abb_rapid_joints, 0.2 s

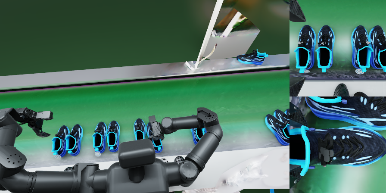R joints 92 -132 -62 -121 -149 19 -62, 295 -135 98, -1 0 -100, 18 -98 -1, 70. L joints -3 131 -29 -89 45 -24 -66, 349 533 388, 5 -17 -98, -100 0 -5, 102. Camera -88 -48 1419, 51 -2 -86, -8 -100 -3
T_ROB_R: MoveAbsJ [92.0,-132.4,-62.1,-120.7,-149.0,18.7,-62.1], vmax, fine, tool0;
T_ROB_R: g_MoveTo 70.1;
T_ROB_L: MoveAbsJ [-3.3,130.8,-29.1,-89.1,45.2,-23.8,-65.9], vmax, fine, tool0;
T_ROB_L: g_MoveTo 101.7;

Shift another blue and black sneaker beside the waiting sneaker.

T_ROB_R: MoveAbsJ [91.8,-132.1,-62.1,-120.6,-148.7,18.9,-61.9], vmax, fine, tool0;
T_ROB_R: g_MoveTo 29.9;
T_ROB_L: g_MoveTo 101.8;
